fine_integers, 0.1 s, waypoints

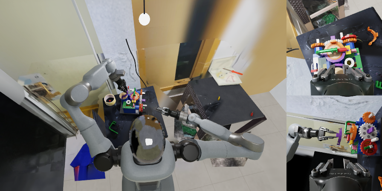R 356 -94 230, 43 90 -7, 12 -13 -98, 28. L 533 113 227, -6 -33 -94, -96 27 -3, 21. Camera -173 16 1247, 54 -3 -84, -8 -100 -2
35632,-9422,23020,-16430,2348,-4703,2816,53341,11260,22710,17335,-22861,3274,2147

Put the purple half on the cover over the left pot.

35995,-10158,20161,-16935,2710,-4642,2780,53849,10859,19903,18341,-21913,3297,500
